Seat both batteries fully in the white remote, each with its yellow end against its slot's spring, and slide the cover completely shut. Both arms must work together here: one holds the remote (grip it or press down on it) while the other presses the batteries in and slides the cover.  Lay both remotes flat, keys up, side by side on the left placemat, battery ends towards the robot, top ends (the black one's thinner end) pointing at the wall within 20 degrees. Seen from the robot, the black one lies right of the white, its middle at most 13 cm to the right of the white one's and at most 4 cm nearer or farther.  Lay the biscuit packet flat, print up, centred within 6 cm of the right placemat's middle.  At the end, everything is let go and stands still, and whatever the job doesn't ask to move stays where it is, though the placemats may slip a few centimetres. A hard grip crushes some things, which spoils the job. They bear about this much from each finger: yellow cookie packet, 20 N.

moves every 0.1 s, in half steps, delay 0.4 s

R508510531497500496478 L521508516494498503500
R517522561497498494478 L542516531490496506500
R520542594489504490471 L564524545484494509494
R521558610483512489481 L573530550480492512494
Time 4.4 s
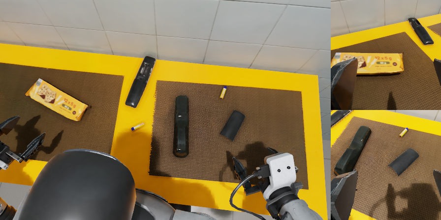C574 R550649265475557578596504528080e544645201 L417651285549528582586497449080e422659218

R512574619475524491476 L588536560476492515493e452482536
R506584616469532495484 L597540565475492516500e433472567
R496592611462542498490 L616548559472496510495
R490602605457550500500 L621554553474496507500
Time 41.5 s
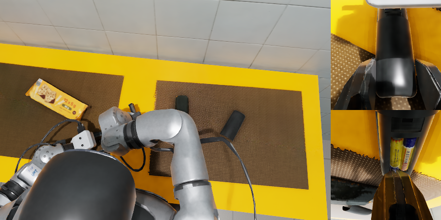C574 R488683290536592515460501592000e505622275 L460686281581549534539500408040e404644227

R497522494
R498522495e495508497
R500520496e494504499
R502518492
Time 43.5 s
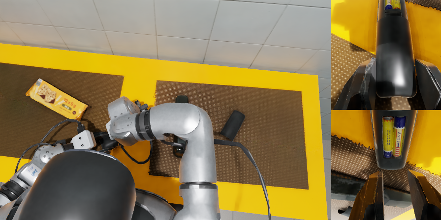C574 R489680292525596510460501592024e512618277 L460686281581549534539500408040e404644227

hold
R513494505
R527488512
R552486509499490502514
R568488504498480504514
R596492498496466503519
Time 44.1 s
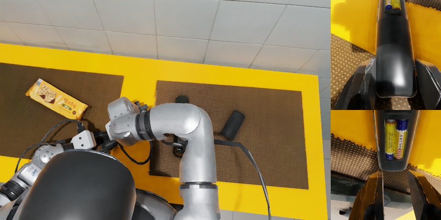C574 R489681291525596509460502592024e513618277 L460686281581549534539500408040e404644227

R608496496495458504512
R619500493493454505518
R618506490493452505513
R620510491493450505511
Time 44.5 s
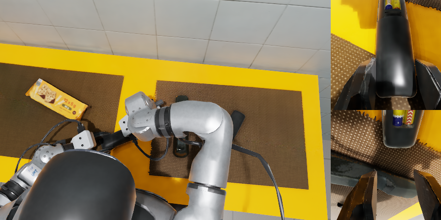C574 R500678293523597509457501590040e524614275 L460686281581549534539500408040e404644227

R620514491491450504505
R622518492491452504500e548504435
R627522490489454503500e533512454
R612518493494460503500
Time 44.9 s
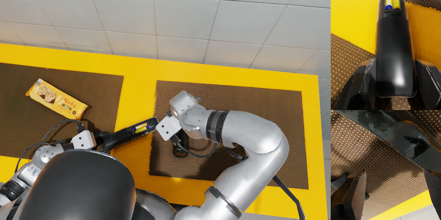C574 R523677294517598512439501579062e545608264 L460686281581549534539500408040e404644227

R597508501496466503500
R561506496496482500500
R533504493494492499500
R510504494
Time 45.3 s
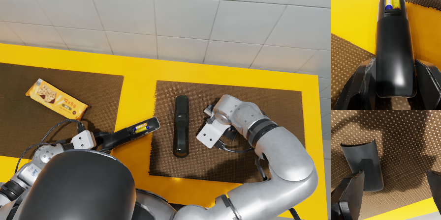C574 R544680293509599512420500561065e554608253 L460686281581549534539500408040e404644227

R507504495
R507504495
R507504495
R506502497
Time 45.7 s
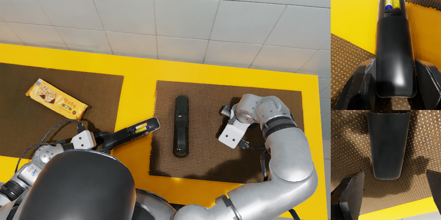C574 R553681294507599512414500551065e554609252 L460686281581549534539500408040e404644227

hold
hold
hold
hold
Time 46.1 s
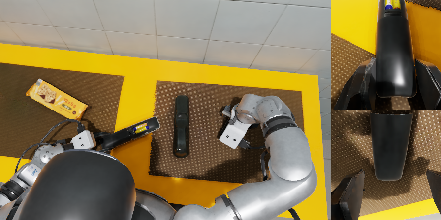C574 R554681294507599511414500551065e554609253 L460686281581549534539500408040e404644227

R503512499500502500500
R504524500
R506532501
R504532505
R503524504
R503516504
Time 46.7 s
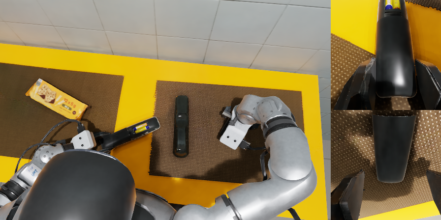C574 R554683293507599510414500551065e554609253 L460686281581549534539500408040e404644227

R503508504
R504504502
R502502501503502499460
R502500501501502498460
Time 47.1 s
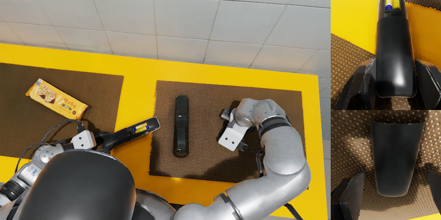C574 R554688293506599510414500551065e553612254 L460686281581549534539500408040e404644227

R500500500500500500460
R500500500500500500460
R499498502500500500460
R499498502500500500460
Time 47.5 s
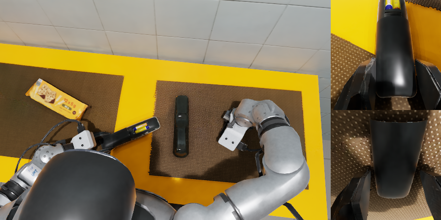C574 R554689293507599511414500552047e553613255 L460686281581549534539500408040e404644227

hold
hold
hold
hold
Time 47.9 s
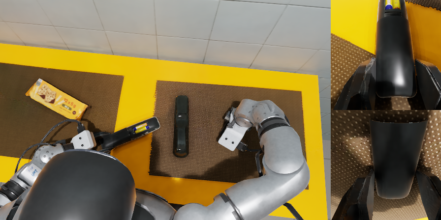C574 R555689293507599511414500552043e554612254 L460686281581549534539500408040e404644227

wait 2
R500486500
R500470500
R470456498500508500490
R439450495499516502490
R396444495500526504490
R372440498500534504490
R353450495500540504490
R350464493499542502490e466512552
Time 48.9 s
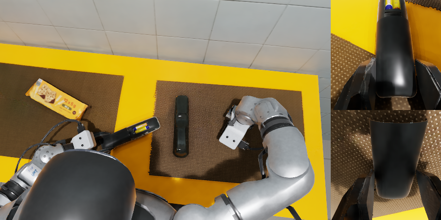C574 R553683293510599511416502554043e554610254 L460686281581549534539500408040e404644227

R349486491499544502490e445530575
R352498494503546504490
R359516498504546502490
R368532501504548502490
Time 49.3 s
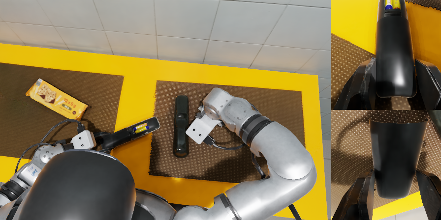C574 R532674293511599509427502568043e551607256 L460686281581549534539500408040e404644227

R393540505504542502490
R410544504502536501490
R455524508504524502490
R482508509504514502490
